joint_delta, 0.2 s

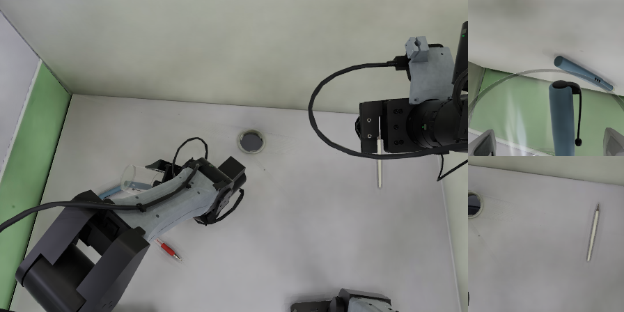R joints -12 78 99 -84 -6 -11, 279 -270 311, 47 0 -88, 2 -100 1, 98. L joints -43 110 62 -61 -56 50, 287 151 69, 44 73 -53, -90 36 -25, 66. Camera 63 -19 765, 37 -2 -93, -7 -100 0

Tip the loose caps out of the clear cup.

L516477469544508543489
